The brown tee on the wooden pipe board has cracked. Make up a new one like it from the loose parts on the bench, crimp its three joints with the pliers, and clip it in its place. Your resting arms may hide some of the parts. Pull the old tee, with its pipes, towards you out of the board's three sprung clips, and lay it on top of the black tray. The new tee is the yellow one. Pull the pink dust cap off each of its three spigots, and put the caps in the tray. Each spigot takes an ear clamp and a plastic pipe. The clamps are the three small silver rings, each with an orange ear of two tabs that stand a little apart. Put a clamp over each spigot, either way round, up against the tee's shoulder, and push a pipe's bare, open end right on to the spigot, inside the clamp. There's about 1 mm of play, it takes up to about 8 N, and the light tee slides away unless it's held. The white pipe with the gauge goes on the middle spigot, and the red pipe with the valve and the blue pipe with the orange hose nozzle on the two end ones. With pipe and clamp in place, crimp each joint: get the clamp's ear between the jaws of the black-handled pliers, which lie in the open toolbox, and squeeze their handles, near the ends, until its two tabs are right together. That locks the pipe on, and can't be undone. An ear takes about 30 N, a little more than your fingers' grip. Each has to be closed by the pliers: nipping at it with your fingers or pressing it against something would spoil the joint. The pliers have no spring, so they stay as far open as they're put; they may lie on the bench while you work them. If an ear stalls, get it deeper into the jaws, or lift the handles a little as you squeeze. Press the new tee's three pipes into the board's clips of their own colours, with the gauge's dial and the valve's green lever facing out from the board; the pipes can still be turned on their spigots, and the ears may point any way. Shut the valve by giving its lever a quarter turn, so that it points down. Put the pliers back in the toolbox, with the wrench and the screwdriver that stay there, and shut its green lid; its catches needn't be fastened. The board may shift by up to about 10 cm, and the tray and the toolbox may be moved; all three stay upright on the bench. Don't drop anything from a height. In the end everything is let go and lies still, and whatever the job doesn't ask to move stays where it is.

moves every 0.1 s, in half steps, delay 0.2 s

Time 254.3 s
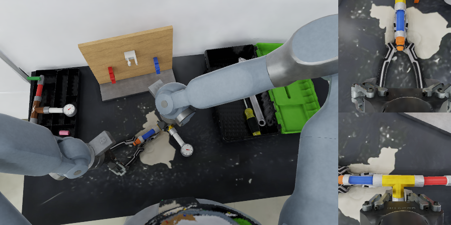C570 R499727318496600506580500560024e573596314 L456733293524595519560500420102e404577277

R489502487 L500504500
R493500492 L500504500
R494500494
R496500496e500510502
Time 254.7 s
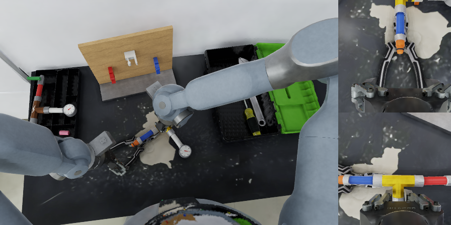C570 R497727317496600506580500560024e574599315 L456734293524595519560501420102e404578278

R496502496e502510502
R498502496
hold
hold
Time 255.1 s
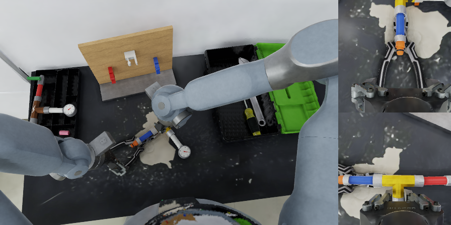C570 R497727316496600506580500560024e574600315 L456734292524595519560501420102e404578278

hold
L500498500500502500490
L498496500500502500490
L498496498498500500481
L496496498498498500481
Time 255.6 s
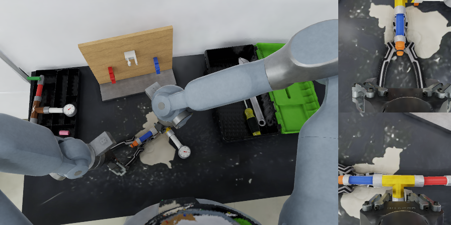C570 R497727316496600505580500560024e574600315 L457734293524595519559501419095e404578278

L496498498500500500481
L496498496500500500481
L496498496500498500481
L496500496498498500481
